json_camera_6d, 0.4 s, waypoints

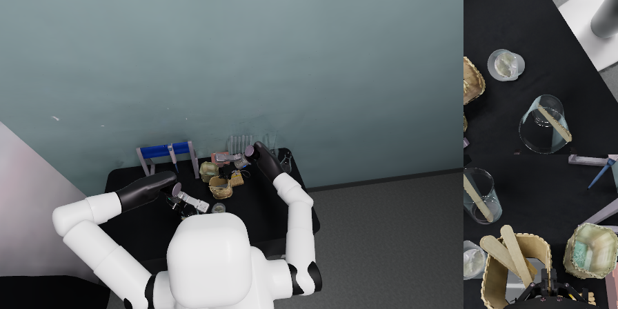R -60 118 1236, -68 49 55, -16 -83 54, 3. L -224 257 1100, 10 53 84, -39 80 -45, 68. Camera 1213, -1 -62 -79
{"right": {"position": [-0.060, 0.118, 1.236], "rotation": [-0.718, -0.277, -0.639, -0.162, -0.826, 0.540], "gripper": 0.003}, "left": {"position": [-0.224, 0.257, 1.100], "rotation": [0.915, 0.285, -0.286, -0.391, 0.801, -0.454], "gripper": 0.068}}

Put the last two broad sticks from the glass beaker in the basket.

{"right": {"position": [-0.060, 0.118, 1.236], "rotation": [-0.718, -0.278, -0.638, -0.160, -0.826, 0.541], "gripper": 0.000}, "left": {"position": [-0.239, 0.271, 1.096], "rotation": [0.893, 0.345, -0.289, -0.446, 0.768, -0.460], "gripper": 0.068}}
